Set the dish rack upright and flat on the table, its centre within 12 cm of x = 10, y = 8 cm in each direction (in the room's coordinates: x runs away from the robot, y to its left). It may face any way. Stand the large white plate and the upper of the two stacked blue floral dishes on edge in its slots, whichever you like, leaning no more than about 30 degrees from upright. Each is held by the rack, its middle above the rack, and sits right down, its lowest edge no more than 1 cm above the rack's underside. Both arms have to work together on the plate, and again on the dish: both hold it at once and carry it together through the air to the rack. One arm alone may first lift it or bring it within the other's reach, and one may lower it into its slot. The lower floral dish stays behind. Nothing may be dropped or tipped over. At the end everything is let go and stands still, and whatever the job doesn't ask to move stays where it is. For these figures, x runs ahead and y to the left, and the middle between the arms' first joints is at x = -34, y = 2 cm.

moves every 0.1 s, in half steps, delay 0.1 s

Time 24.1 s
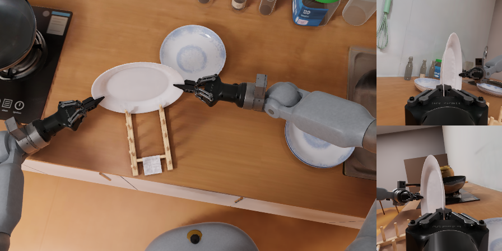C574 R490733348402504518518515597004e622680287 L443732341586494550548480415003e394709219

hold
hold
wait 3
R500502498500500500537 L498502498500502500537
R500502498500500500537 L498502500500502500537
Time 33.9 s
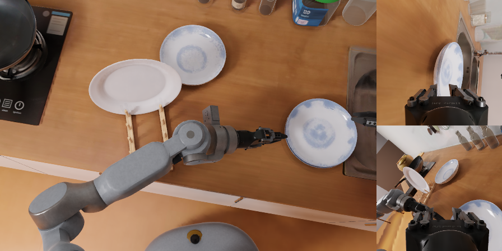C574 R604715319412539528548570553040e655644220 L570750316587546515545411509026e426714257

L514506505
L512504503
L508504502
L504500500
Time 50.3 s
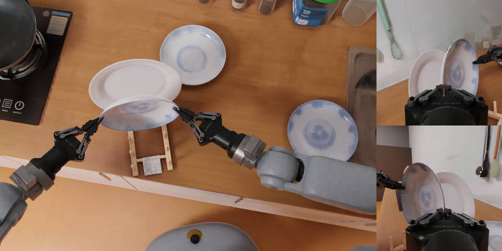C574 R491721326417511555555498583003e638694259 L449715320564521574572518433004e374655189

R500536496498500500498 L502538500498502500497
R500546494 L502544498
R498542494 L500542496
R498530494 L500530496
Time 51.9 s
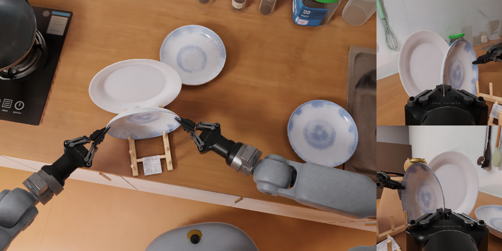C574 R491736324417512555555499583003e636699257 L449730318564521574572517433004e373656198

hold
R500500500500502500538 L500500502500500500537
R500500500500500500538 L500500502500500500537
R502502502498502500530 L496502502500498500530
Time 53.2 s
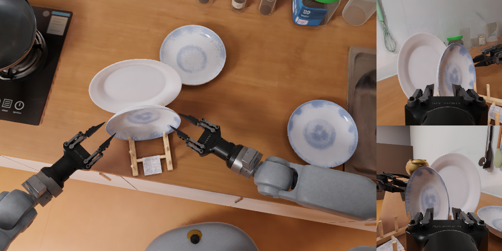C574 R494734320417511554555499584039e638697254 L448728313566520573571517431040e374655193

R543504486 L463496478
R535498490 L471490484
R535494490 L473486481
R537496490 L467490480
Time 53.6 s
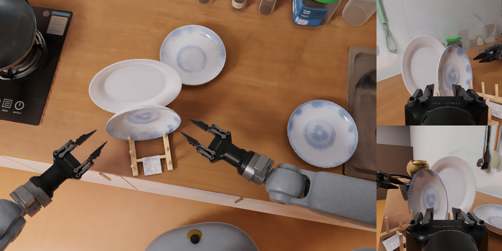C574 R500733316417511555555499584039e643691251 L443725308566520573571517431040e375654185

R530498494 L473492485
R526498495 L476494491
R520500499 L480498495
R518502501 L482500495
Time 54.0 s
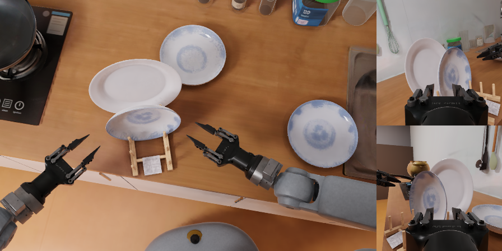C574 R503731314417512554555499584039e646687249 L441723306566520573571518431040e376654180

R520500503 L480498495
R520500501 L480496495
R520500501 L480496493
R518502503 L482498495
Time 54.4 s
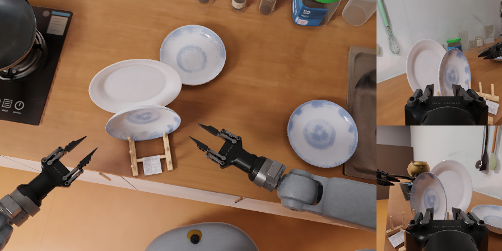C574 R505730313417511554555499584039e647685248 L440722304566520573571518431040e377654177

R514504505 L484502499
R510506507 L488504503
R510506509 L488504503
R512508509 L488504501
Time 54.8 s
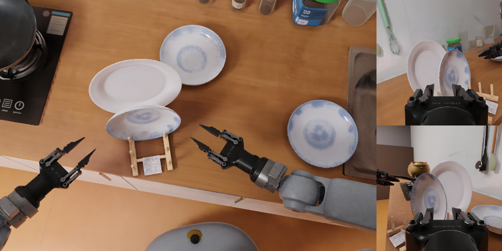C574 R505730313417511555555499584039e647684247 L439721304565520573571517432040e377654176

R512508509 L488506501
R510508509 L488506501
R510508509 L488506501
R510508509 L490506501
R510508509 L490506501
R510508509 L490504501
R510506507 L490504501
R508504504 L492504502
R504502502 L492504502
L492504502
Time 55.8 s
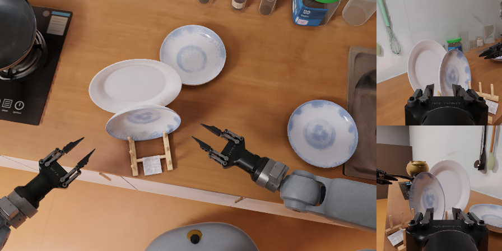C574 R506730314418512555556499583039e647684247 L439722304565520573571517432040e378654176

L492504502
L492504502
L492504502
L494502502
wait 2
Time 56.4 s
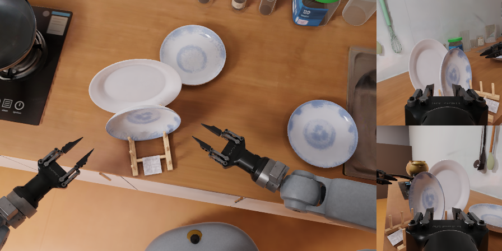C574 R506730314418512555556499583039e647684247 L438722304565520573571517432040e378654176

hold
hold
hold
hold
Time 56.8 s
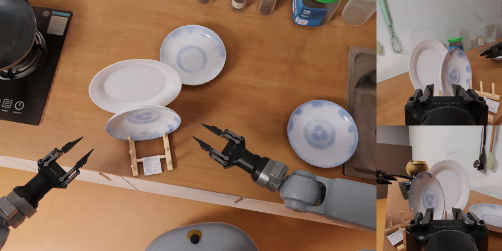C574 R506730314418512555556499583039e647684247 L438722304565520574572517432040e378654176

hold
hold
hold
hold
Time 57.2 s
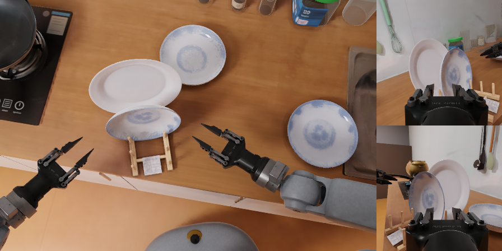C574 R506730314418512555556499583039e647684247 L438722304565520574572517432040e378654176

hold
hold
hold
hold
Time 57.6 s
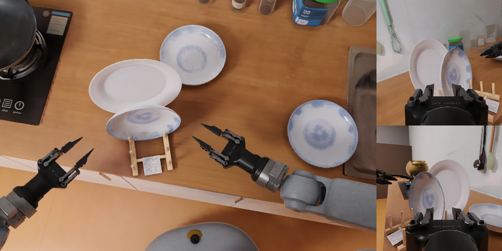C574 R506730314418512555556499583039e647684247 L438722304565520574572517432040e378654176

done
